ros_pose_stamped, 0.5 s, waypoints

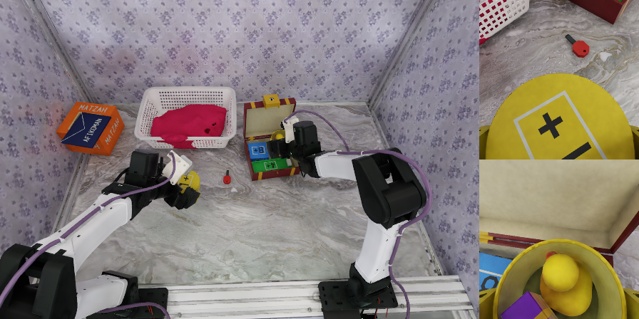R 483 -154 85, 78 23 -57, 28 -96 0, 78. L 301 167 121, 51 -48 -71, -69 -72 -1, 84. Camera -122 35 848, 57 -4 -82, -4 -100 2
right_pose: {position: {x: 0.4834, y: -0.1540, z: 0.0845}, orientation: {x: -0.878, y: -0.127, z: -0.456, w: 0.066}}
right_gripper: {position: 0.0777}
left_pose: {position: {x: 0.3007, y: 0.1670, z: 0.1211}, orientation: {x: 0.857, y: -0.346, z: 0.355, w: 0.138}}
left_gripper: {position: 0.0844}

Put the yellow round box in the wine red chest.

right_pose: {position: {x: 0.4806, y: -0.1535, z: 0.0802}, orientation: {x: -0.880, y: -0.128, z: -0.452, w: 0.066}}
right_gripper: {position: 0.0667}
left_pose: {position: {x: 0.3008, y: 0.1669, z: 0.1213}, orientation: {x: 0.857, y: -0.347, z: 0.355, w: 0.137}}
left_gripper: {position: 0.0732}
